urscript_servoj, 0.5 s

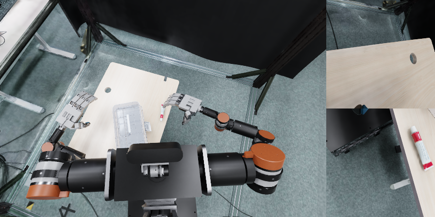R joints 134 -61 11 94 -34 -5 -88, 353 -149 104, -21 4 -98, -90 -41 18, 141, tips -101 -33 150, -164 -201 127, -134 -218 125, -104 -235 124. L joints -78 -92 -157 104 -109 -97 -86, 380 473 124, 29 2 -96, 96 -4 29, 144, tips -104 36 147, -157 205 127, -127 221 126, -95 235 127. Camera -9 -26 1222, 35 -1 -94, -4 -100 -1
servoj([2.3444, -1.0596, 0.1898, 1.6363, -0.5941, -0.0944, -1.5298]) # right
rq_move(2) # right
set_thumb([-0.101, -0.033, 0.150]) # right
set_index([-0.164, -0.201, 0.127]) # right
set_middle([-0.134, -0.218, 0.125]) # right
set_ring([-0.104, -0.235, 0.124]) # right
servoj([-1.3678, -1.6036, -2.7379, 1.8123, -1.9005, -1.6902, -1.5092]) # left
rq_move(1) # left
set_thumb([-0.104, 0.036, 0.147]) # left
set_index([-0.157, 0.205, 0.127]) # left
set_middle([-0.127, 0.221, 0.126]) # left
set_ring([-0.095, 0.235, 0.127]) # left

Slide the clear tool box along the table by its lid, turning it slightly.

servoj([2.3481, -1.2310, 0.2803, 1.3338, -0.5966, 0.4057, -1.6628]) # right
rq_move(1) # right
set_thumb([-0.102, -0.034, 0.149]) # right
set_index([-0.164, -0.200, 0.127]) # right
set_middle([-0.134, -0.218, 0.126]) # right
set_ring([-0.105, -0.236, 0.123]) # right
